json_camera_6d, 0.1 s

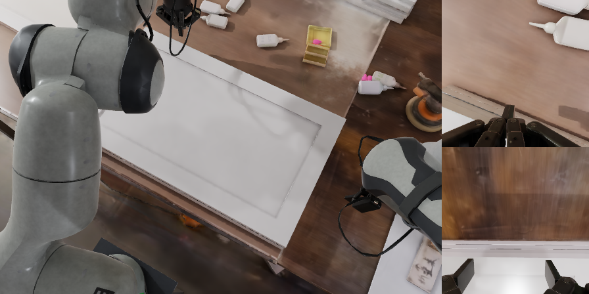R 309 82 832, -26 22 94, -49 81 -33, 87. L -120 -350 1093, 0 44 90, 100 8 -4, 1. Camera 955, 0 -37 -93
{"right": {"position": [0.309, 0.082, 0.832], "rotation": [0.836, 0.539, 0.098, -0.485, 0.812, -0.326], "gripper": 0.087}, "left": {"position": [-0.120, -0.350, 1.093], "rotation": [0.090, -0.892, 0.443, 0.996, 0.080, -0.042], "gripper": 0.001}}

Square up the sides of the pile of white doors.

{"right": {"position": [0.309, 0.082, 0.832], "rotation": [0.835, 0.541, 0.098, -0.487, 0.810, -0.326], "gripper": 0.088}, "left": {"position": [-0.115, -0.344, 1.115], "rotation": [0.222, -0.880, 0.421, 0.975, 0.199, -0.097], "gripper": 0.000}}
